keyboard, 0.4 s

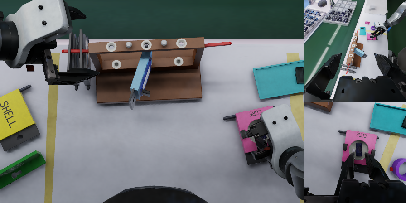R 198 826 117, -19 86 48, 93 0 37, 23. L -97 595 216, 74 64 19, 25 -1 -97, 82. Camera 847, -1 98 22, 100 1 0

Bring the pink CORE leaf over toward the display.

R> d1 r17 s3 x1
